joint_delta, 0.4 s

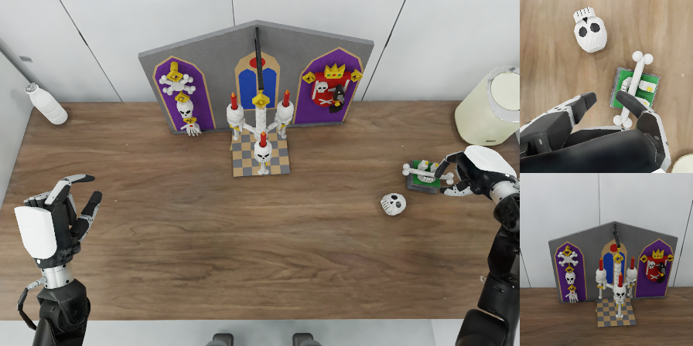R joints -21 -37 -22 3 -49 -3 66, 461 -425 90, -4 25 -97, 100 4 -3, 24, tips -9 133 178, -5 177 172, -12 129 110, -34 125 105, -51 127 109. L joints 10 36 3 -29 30 9 21, 397 317 233, 75 -58 -31, 44 9 89, 25, tips 53 133 169, 48 180 163, 41 131 105, 62 128 97, 78 128 96. Camera 149 0 849, 41 0 -91, -1 -100 0

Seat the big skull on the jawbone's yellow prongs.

R530467545507633510487508i500499500m500500500 L500500500500500500500506t500501500i500500500
